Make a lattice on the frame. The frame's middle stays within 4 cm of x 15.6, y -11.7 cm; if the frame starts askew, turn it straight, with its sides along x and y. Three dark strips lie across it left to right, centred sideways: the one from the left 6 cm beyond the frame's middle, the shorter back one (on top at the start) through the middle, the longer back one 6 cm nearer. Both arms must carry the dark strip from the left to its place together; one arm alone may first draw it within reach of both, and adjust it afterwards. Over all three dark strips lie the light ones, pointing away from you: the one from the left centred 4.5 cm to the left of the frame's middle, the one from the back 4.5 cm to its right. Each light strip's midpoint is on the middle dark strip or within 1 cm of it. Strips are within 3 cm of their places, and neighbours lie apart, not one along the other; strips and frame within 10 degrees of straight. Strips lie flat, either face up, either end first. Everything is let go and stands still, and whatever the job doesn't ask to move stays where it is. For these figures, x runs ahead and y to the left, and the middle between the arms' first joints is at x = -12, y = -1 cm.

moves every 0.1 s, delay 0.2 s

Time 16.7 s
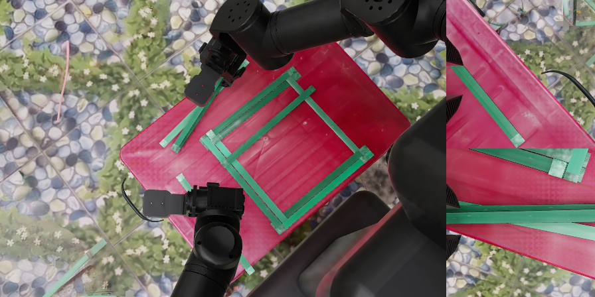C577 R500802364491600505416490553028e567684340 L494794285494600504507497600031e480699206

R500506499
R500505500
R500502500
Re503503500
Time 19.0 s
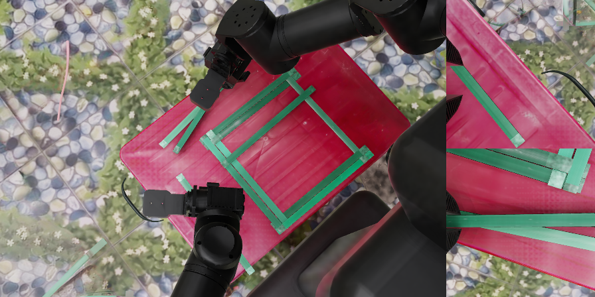C577 R503801361491599505415490552014e572685344 L494794285494600504507497600031e480699206

R500496494
hold
R501500502
R501500502
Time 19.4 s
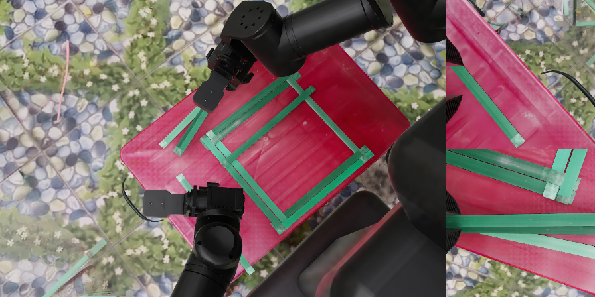C577 R504798359491599505415490552014e577684348 L494794285494600504507497600031e480699206

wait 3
R510497496501501500500
R519494490500503500500
R526495483499504500500
R528496480500505500500
R530499477499505500500
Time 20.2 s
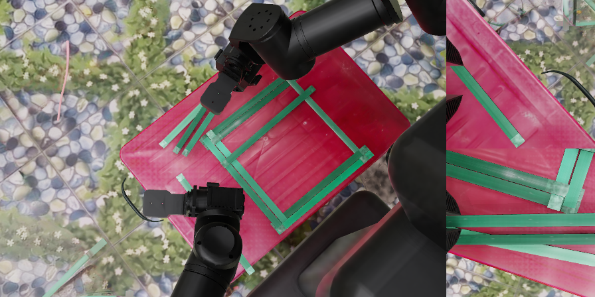C577 R510796357491599506418489556014e583684351 L494794285494600504507497600031e480699206

R529500477499505501500
R531501480499506500500
R531502478499506500500
R529503479500507500500
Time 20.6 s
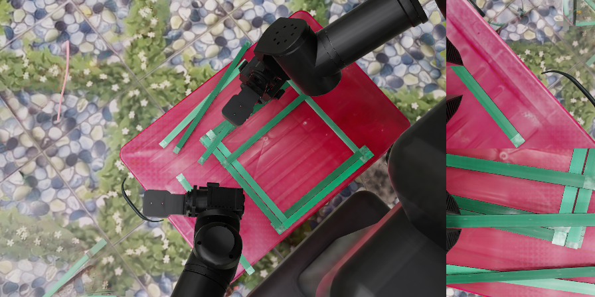C577 R523796349492599507423489562014e593686354 L494794285494600504507497600031e480699206

R530504478499507500500
R530505478499506500500e527514493
R531506480499506500500
R530509478499506500500
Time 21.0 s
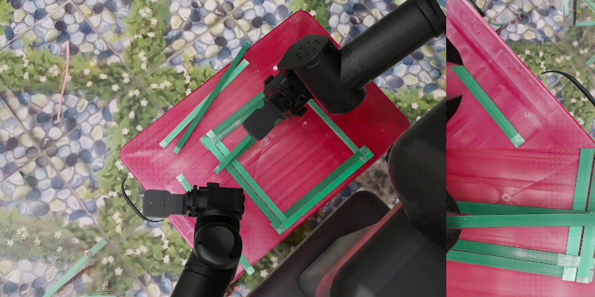C577 R535798342493599508429489570014e602690352 L494794285494600504507497600031e480699206

R529510480499505500500
R523512484499503500500
R517512489
R509509494
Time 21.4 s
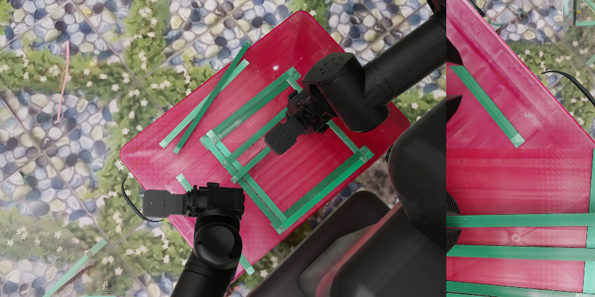C577 R546802334493599508434489574014e610694349 L494794285494600504507497600031e480699206

R505507498
R501504501500501500515
R500501501500501500515
R499497500500500500512
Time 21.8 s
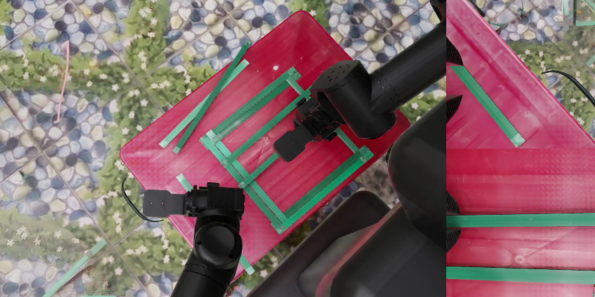C577 R549805333493599508434490575016e613696347 L494794285494600504507497600031e480699206

R499494499500500500505
R495489503500499500500
R492486508500498500500
R483487516500496500500
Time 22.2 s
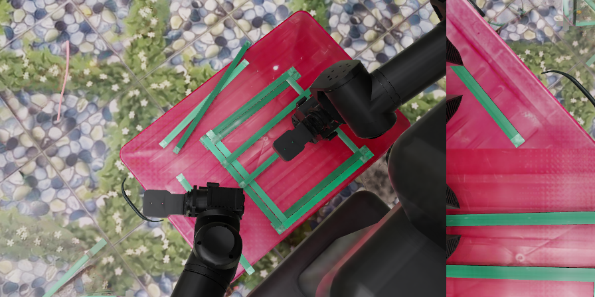C577 R548802333493600507434490575028e612695349 L494794285494600504507497600031e480699206

R479490520500494499500
R474493524501494500500
R474495524501494500500
R475497524500494499500
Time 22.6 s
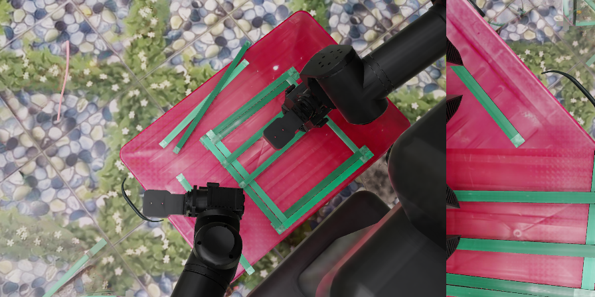C577 R540798340493600506429491570028e607690352 L494794285494600504507497600031e480699206

R474498525500494499500
R474499526501495500500
R475500525501495500500
R476501524501495499500
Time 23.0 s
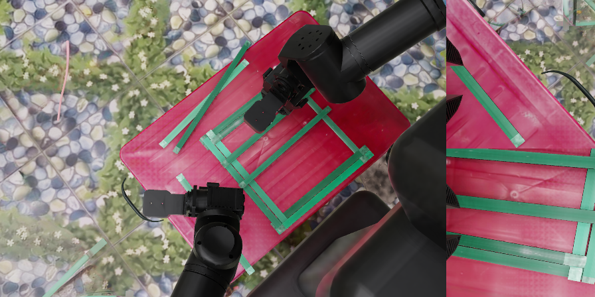C577 R529797349493600505424492564028e598687355 L494794285494600504507497600031e480699206

R475501525501495499500
R475501525500495500500
R477502525500495500500
R487501517
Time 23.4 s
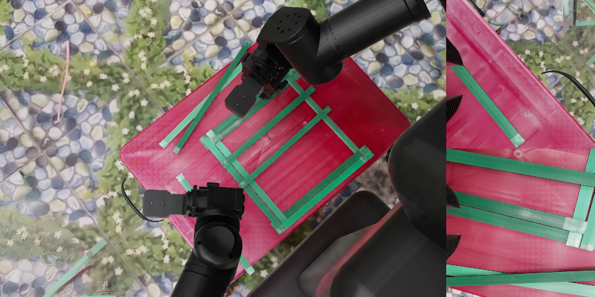C577 R519798357493600503419492558028e590685354 L494794285494600504507497600031e480699206

R488501514501499499500
R487503512501498499500
R486502513
R491502511500498499500
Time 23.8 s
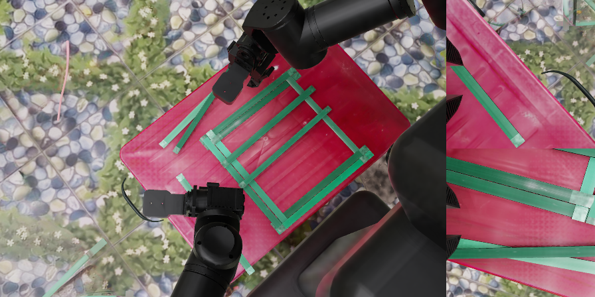C577 R513798363494600504417493555028e584684352 L494794285494600504507497600031e480699206

R492501509
R493501509
R495501507
R495501506
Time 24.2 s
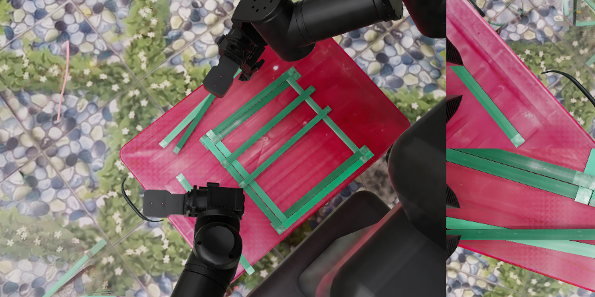C577 R509799367494600503416493554028e579684349 L494794285494600504507497600031e480699206

R495501505
R495501504e496504493
R495501504
R497501500
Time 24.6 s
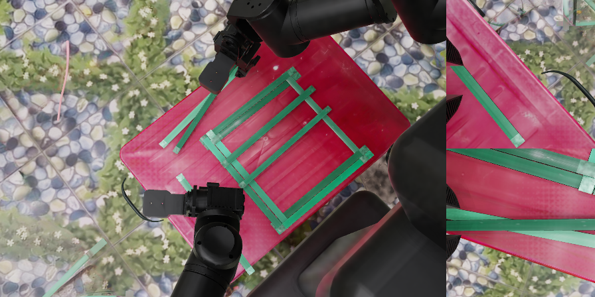C577 R508799369495600504415493553028e576685347 L494794285494600504507497600031e480699206

R498500500
hold
hold
hold
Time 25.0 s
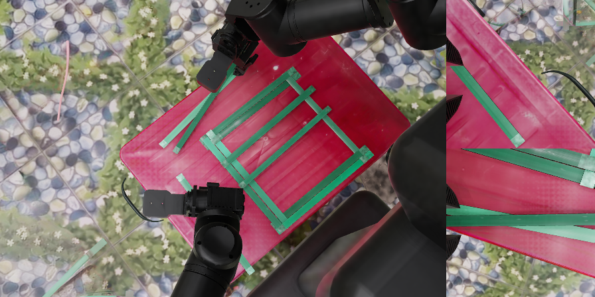C577 R507800370494600504416493554028e575686345 L494794285494600504507497600031e480699206

hold
hold
hold
hold
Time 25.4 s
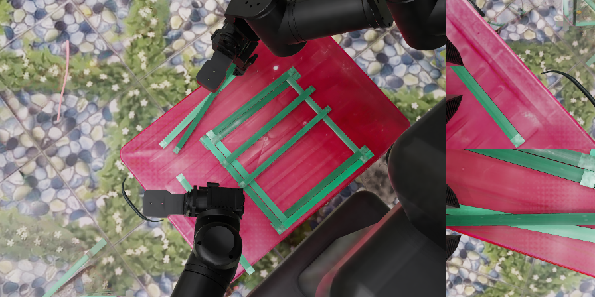C577 R507800369494600504416493553028e574686344 L494794285494600504507497600031e480699206

R500506499
R499512499
R500513500
R502511502
R502508502
R501505501
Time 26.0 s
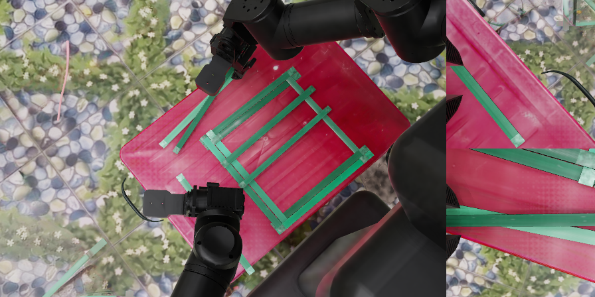C577 R506804369494600503416493553028e571688340 L494794285494600504507497600031e480699206

R502502500501500500494
R504500500501500500494
R505500499500499500488
R504500499500499500488
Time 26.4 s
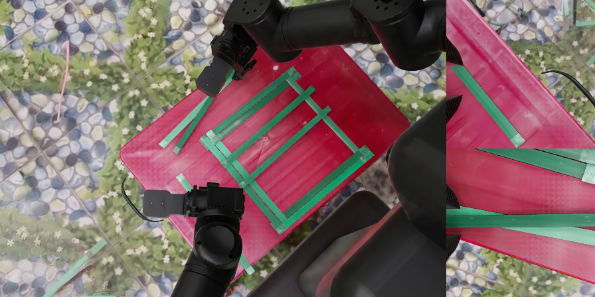C577 R507805369494600504416493554024e571688339 L494794285494600504507497600031e480699206

R503500500501500500488
R502500501501500500490
R501499501500500500492
R502497502500500500495
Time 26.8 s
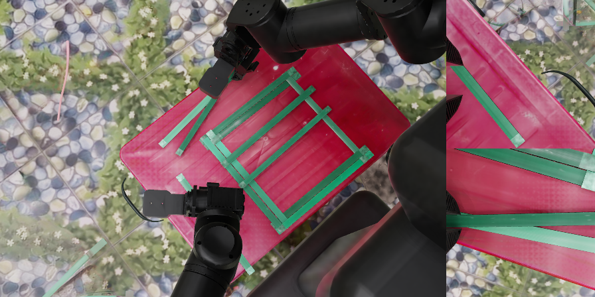C577 R508805368494600504416493553014e573688341 L494794285494600504507497600031e480699206

R503493500500500500495
R503490499501500500504
R505486495
R508484491
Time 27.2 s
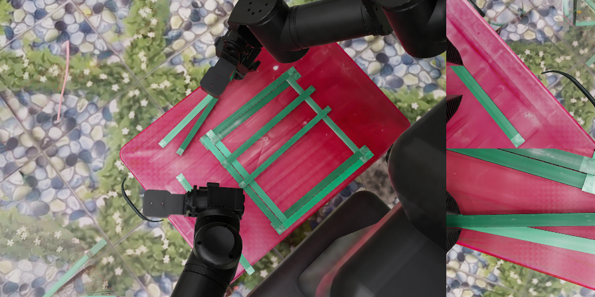C577 R509803368494600504416493554014e576687345 L494794285494600504507497600031e480699206

R506490494
R501497497e506502501
Re503504498
hold
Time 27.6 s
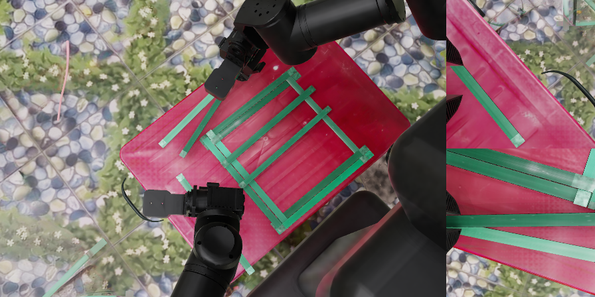C577 R510799365494600505415492553014e581686349 L494794285494600504507497600031e480699206

R501500502
R501500502
R501500502
hold
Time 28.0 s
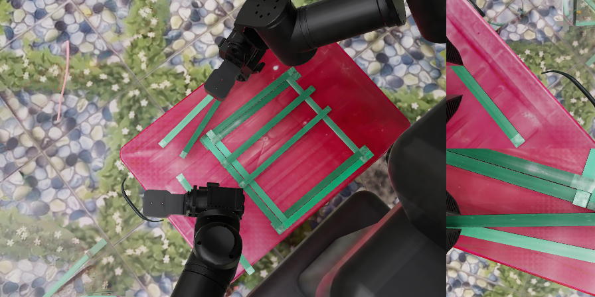C577 R511799365494600504416493553014e583686350 L494794285494600504507497600031e480699206

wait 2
R509497494
R517494487500502500500
R523495479499503500500
R524497475499503501500
R526498474499503500500
R527499474499504500500
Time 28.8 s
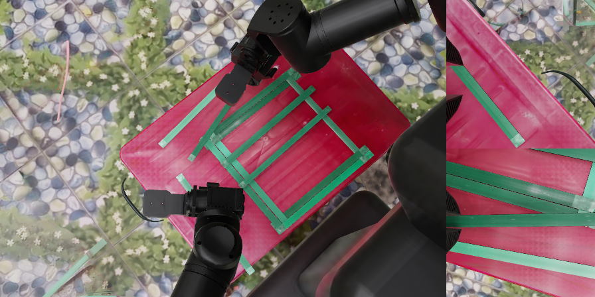C577 R519797360494600505418492557014e591687353 L494794285494600504507497600031e480699206

R525499474499504501500
R527500474499504500500
R526501474499505500500 Le496497504
R526501474499505500500 Le495497504
